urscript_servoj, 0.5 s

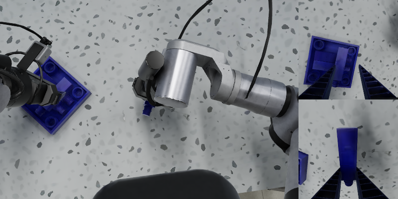R joints -54 -36 51 -105 -59 88 5, 321 -44 88, 7 16 -98, -44 -88 -17, 30. L joints -28 47 -13 -107 62 90 90, 379 201 124, 18 -34 -92, -58 -80 18, 53. Camera 167 -18 1012, 17 -2 -99, -14 -99 0
servoj([-0.9351, -0.6225, 0.8947, -1.8403, -1.0227, 1.5416, 0.0854]) # right
rq_move(182) # right
servoj([-0.4838, 0.8150, -0.2207, -1.8726, 1.0903, 1.5788, 1.5782]) # left
rq_move(124) # left

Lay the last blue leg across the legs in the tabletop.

servoj([-0.9423, -0.6012, 0.7946, -1.6083, -1.2589, 1.2475, -0.5361]) # right
rq_move(219) # right
servoj([-0.4543, 0.7065, -0.0971, -1.8235, 1.1833, 1.4959, 1.2010]) # left
rq_move(123) # left
